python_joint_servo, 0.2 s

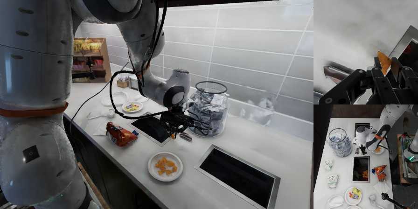R joints -4 18 7 -136 2 152 -32, 499 38 39, -3 5 -100, -54 84 6, 23. Camera 16 -346 574, 60 62 -50, 72 -70 -1
arm.servo_j([-0.073, 0.307, 0.130, -2.366, 0.042, 2.660, -0.562])
arm.gripper.move(0.023)

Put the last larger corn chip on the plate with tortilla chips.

arm.servo_j([-0.073, 0.294, 0.129, -2.376, 0.041, 2.658, -0.557])
arm.gripper.move(0.024)
